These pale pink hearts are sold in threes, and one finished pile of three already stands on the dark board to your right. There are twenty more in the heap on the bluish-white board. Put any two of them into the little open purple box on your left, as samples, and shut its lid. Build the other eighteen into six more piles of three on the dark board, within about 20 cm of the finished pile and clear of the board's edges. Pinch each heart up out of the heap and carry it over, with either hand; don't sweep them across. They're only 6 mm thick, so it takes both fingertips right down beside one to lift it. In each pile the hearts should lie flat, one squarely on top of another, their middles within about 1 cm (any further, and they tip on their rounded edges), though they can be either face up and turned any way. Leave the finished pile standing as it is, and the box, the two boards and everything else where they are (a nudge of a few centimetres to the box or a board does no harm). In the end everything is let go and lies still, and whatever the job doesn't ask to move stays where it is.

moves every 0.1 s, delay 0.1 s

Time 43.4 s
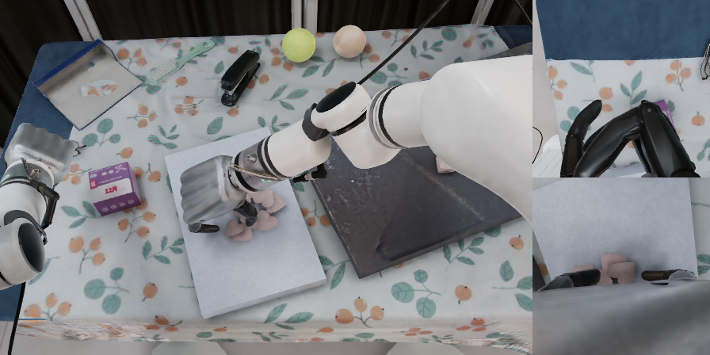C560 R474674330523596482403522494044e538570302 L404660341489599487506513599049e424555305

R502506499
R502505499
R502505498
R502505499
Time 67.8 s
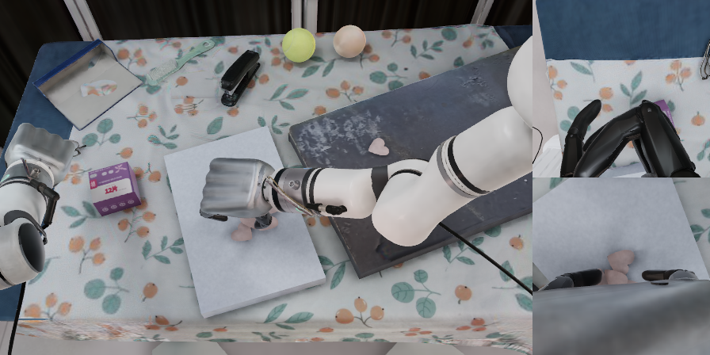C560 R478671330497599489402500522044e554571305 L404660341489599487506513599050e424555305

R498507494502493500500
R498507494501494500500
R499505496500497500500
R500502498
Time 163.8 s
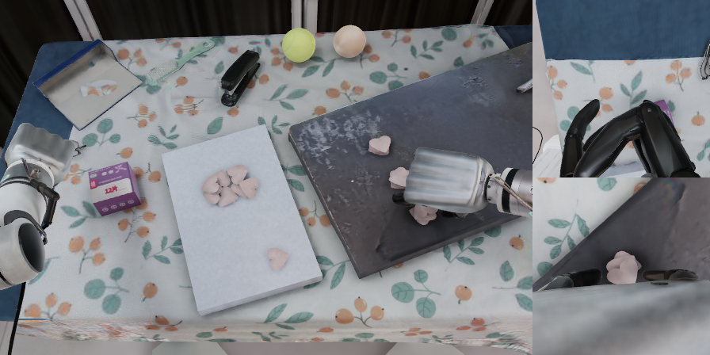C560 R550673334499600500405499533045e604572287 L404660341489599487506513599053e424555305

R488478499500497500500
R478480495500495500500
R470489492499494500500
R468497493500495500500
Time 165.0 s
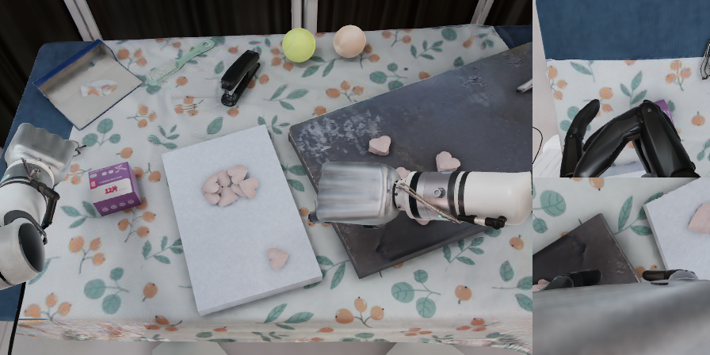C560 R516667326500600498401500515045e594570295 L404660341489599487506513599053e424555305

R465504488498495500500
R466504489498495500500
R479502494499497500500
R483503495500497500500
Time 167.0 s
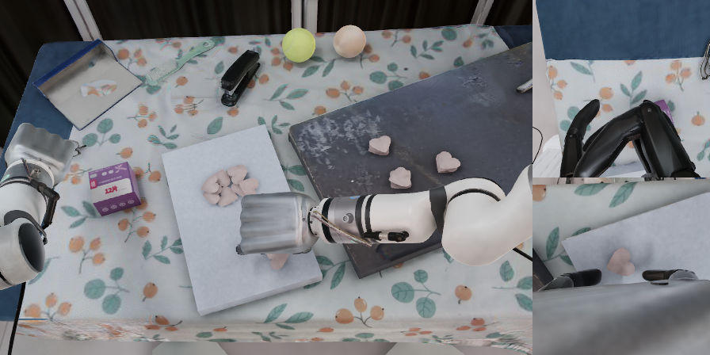C560 R491673319499600495400500504045e580581301 L404660341489599487506513599053e424555305

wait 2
R499505500
R500510500499499499500
R500510498
R499507500
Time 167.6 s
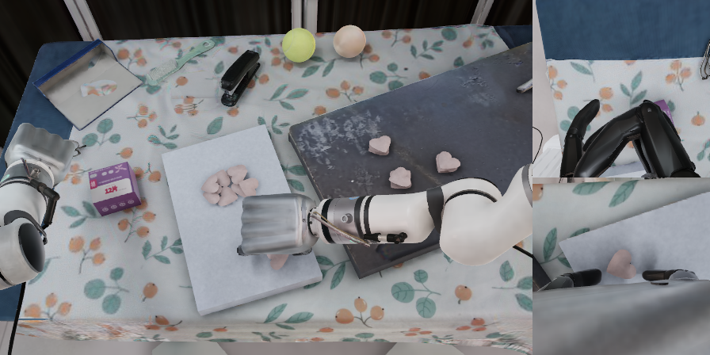C560 R492676320500600494400500504045e579582301 L404660341489599487506513599053e424555305

R499504499501500501486
R500502499501500500486
R500501498499500500482
R499500499499500501487
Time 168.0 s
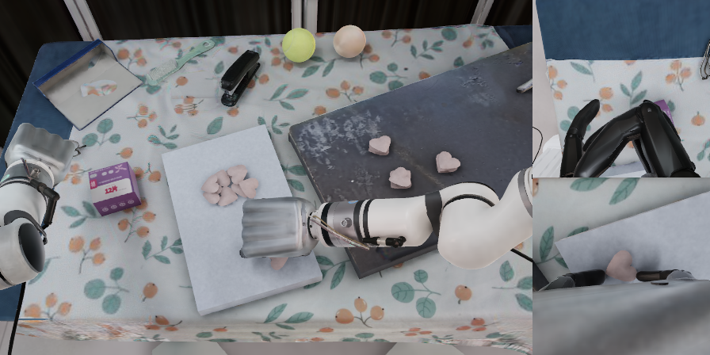C560 R492678320500600495400501503033e579583301 L404660341489599487506513599053e424555305

R499500500500499500491
R500500499500500500491
R500500500501500500491
R500497499
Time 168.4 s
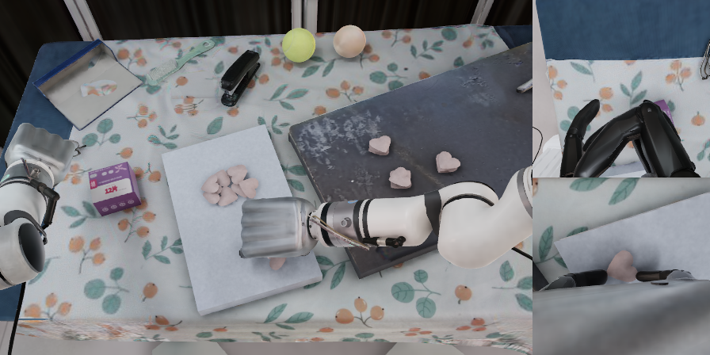C560 R491678320500600496400500503031e579583301 L404660341489599487506513599053e424555305

R500493499
R500483501
R501475502
R500483503
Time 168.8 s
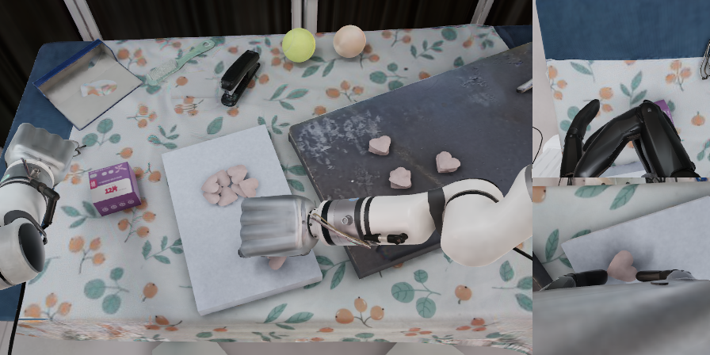C560 R491673319500600495400500503031e580581301 L404660341489599487506513599053e424555305

R501495503
hold
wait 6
R507497510500502500490
R514494521500504500490
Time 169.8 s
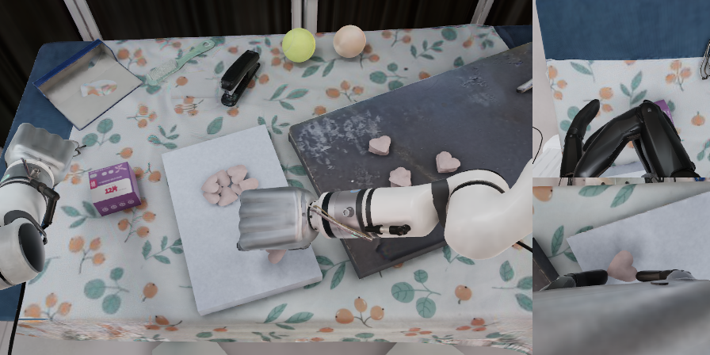C560 R492670320500600494400500504031e581578301 L404660341489599487506513599053e424555305

R519495530502505499490
R519496529502505499490
R519498529501505500490
R519499529502505500490
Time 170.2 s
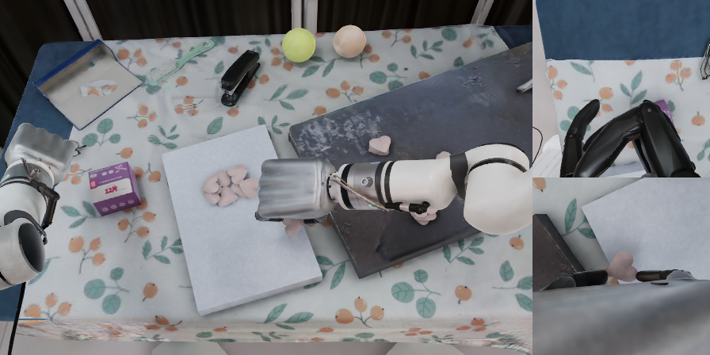C560 R499668331499600494401500513031e583574301 L404660341489599487506513599053e424555305

R519500529502505499490
R518500528501506500490
R519499529502505499490
R519500527501505500490
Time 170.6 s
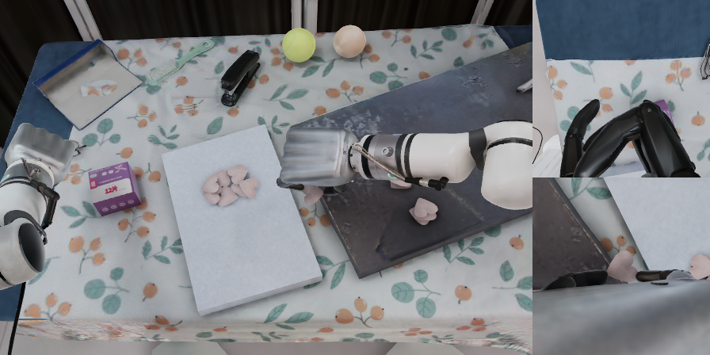C560 R507668343499600495402500522031e582572301 L404660341489599487506513599053e424555305

R519500528501505500490
R519501527501505499490
R516505524501504499490
R513509519501503500490
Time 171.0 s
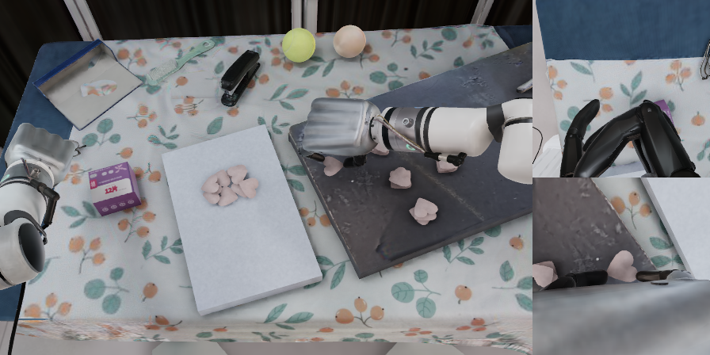C560 R516668355499600496405500530031e581572302 L404660341489599487506513599053e424555305

R509510513500502500490
R506512507
R504513504
R502512501
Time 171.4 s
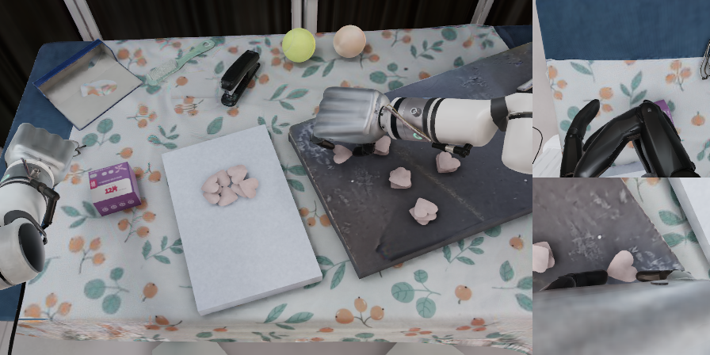C560 R520671361499600497406500533031e579576302 L404660341489599487506513599053e424555305

R502510501
R502508500
R502509499
R501509499
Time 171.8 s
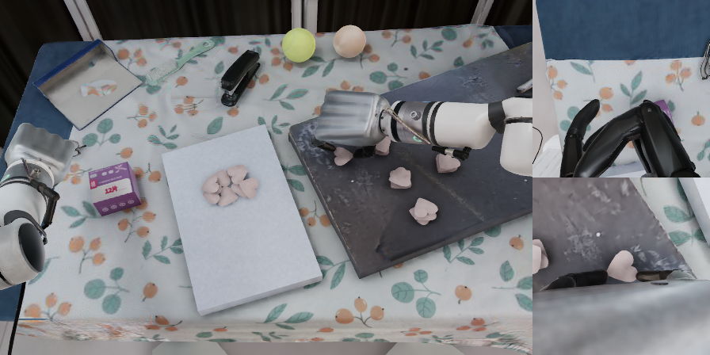C560 R520675362499600497406500533031e578579302 L404660341489599487506513599053e424555305

R501509499
R500506498500499500514
R501503498500499500507
R500502498
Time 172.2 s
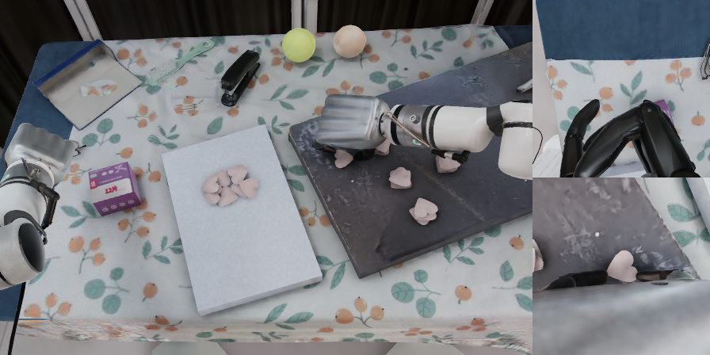C560 R521677362499600497405500533031e577582302 L404660341489599487506513599053e424555305

R501502498
R501502498
R501502498
R500500499500500500521
R500499499500500500521
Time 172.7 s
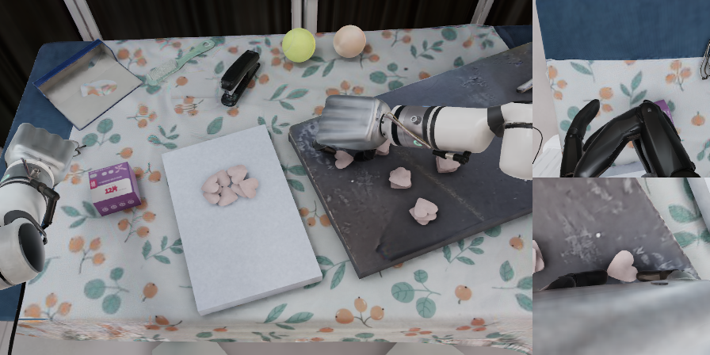C560 R521677362499600497405500532034e577582302 L404660341489599487506513599053e424555305

R500499500500500500512
R501498502500501500505
R500499502
R500498502
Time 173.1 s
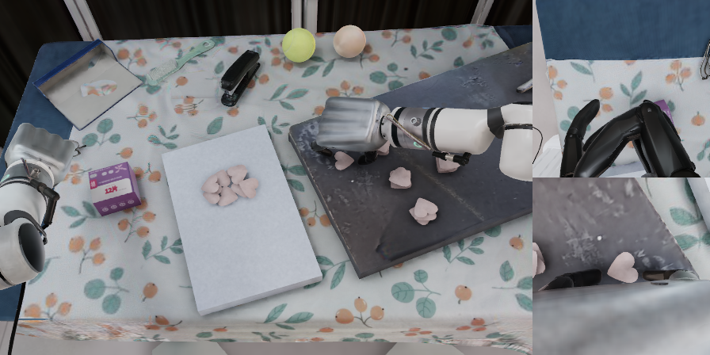C560 R521677361499600496405501532044e577582302 L404660341489599487506513599053e424555305

R500498501
hold
hold
hold
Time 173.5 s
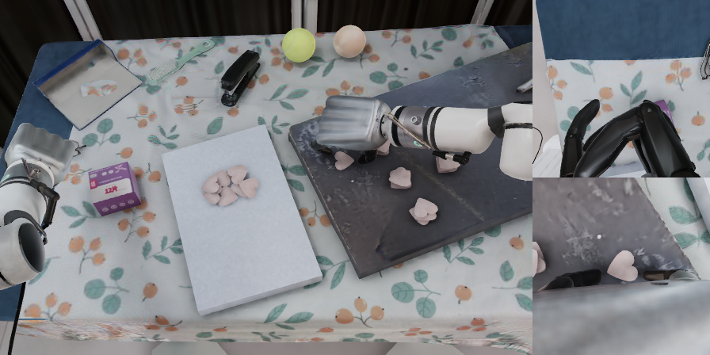C560 R521677362499600497406500533044e577581302 L404660341489599487506513599053e424555305

hold
R499491500
R498481500500499500500
R488477501501498500500
R478479499
R469489495501498501500
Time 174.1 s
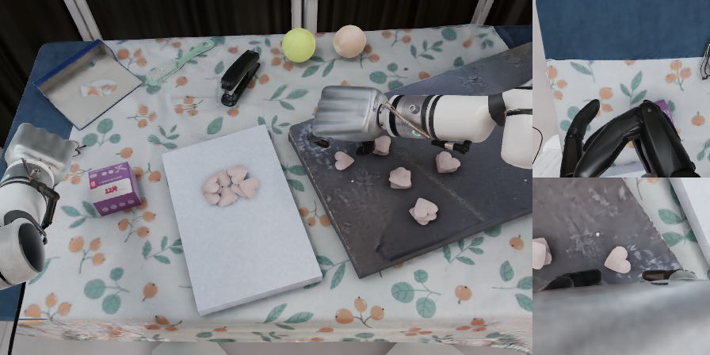C560 R518670361499600497405500531044e577576303 L404660341489599487506513599053e424555305

R468496496501498501500
R466503493500498500496
R464503494500498500500
R465503494500498501500
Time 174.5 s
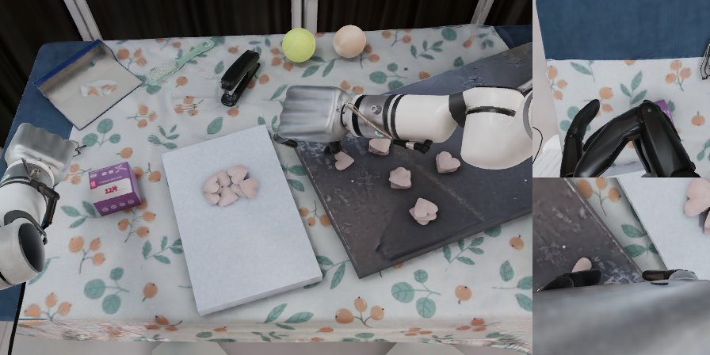C560 R504668360499600499404499529044e572575304 L404660341489599487506513599053e424555305

R466502495501498500500
R465503494500498500500
R466503494500498501500
R479502496
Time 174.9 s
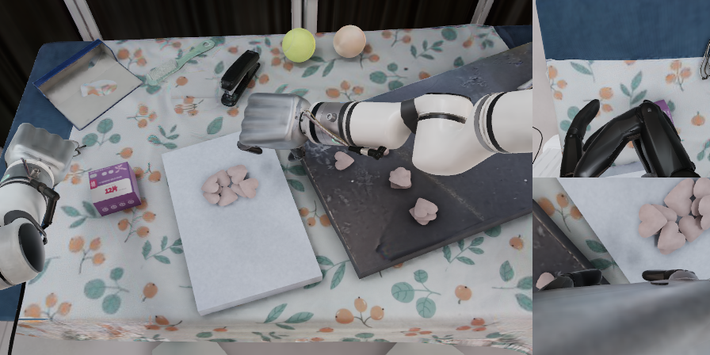C560 R490669359499600500403499526044e564578305 L404660341489599487506513599053e424555305

R483503496500499500500
R483503498
R481503495500498500500
R485503497
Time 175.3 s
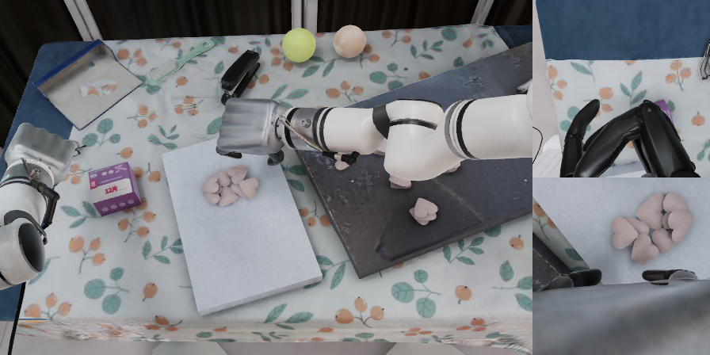C560 R482669358498600500403498525044e559580305 L404660341489599487506513599053e424555305

R489504498
R492505497
R493505497
R493504498
